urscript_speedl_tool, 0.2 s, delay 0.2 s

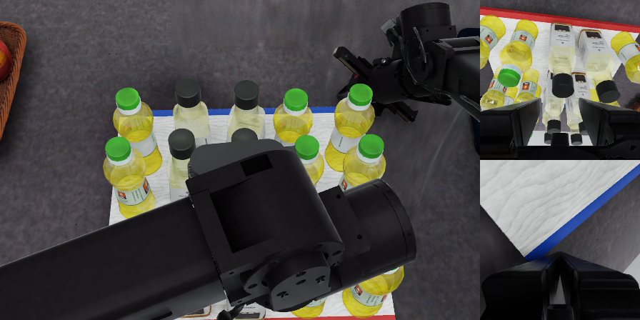R 163 727 548, -52 77 38, -74 -63 25, 0. L 13 526 212, -8 89 44, -99 -2 -14, 49. Camera 760, 0 86 51, 100 0 0

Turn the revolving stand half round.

speedl(in_tool([0.055, -0.079, -0.063, 0.13, 0.20, -0.03]), a=5) # right
rq_move(255) # right
speedl(in_tool([-0.036, 0.091, 0.012, 0.20, -0.10, 0.34]), a=5) # left
rq_move(111) # left
